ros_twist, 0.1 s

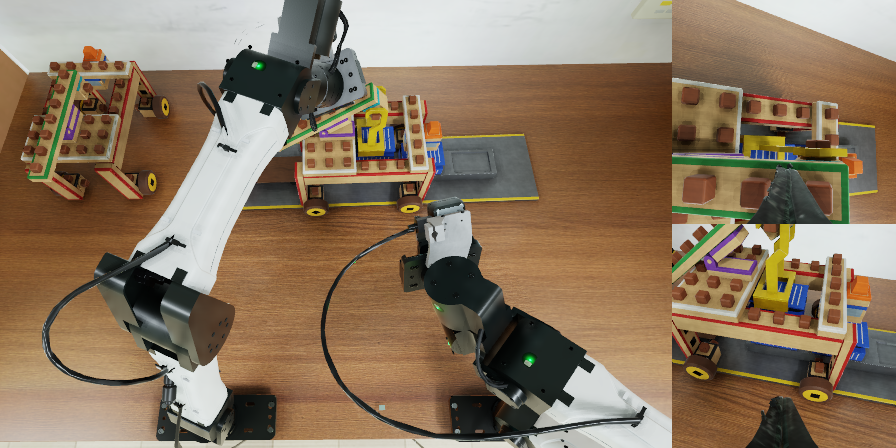R 271 -79 233, 89 19 -41, 21 -98 1, 0. L 486 25 276, 59 -37 -72, 4 -88 48, 0. Camera 60 36 785, 36 1 -93, 0 -100 -1

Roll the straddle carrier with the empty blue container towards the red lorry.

right_twist: {linear: {x: 0.000, y: 0.000, z: 0.000}, angular: {x: 0.00, y: 0.00, z: 0.00}}
right_gripper: {position: 0.000}
left_twist: {linear: {x: -0.002, y: -0.011, z: -0.018}, angular: {x: 0.00, y: 0.00, z: 0.00}}
left_gripper: {position: 0.000}
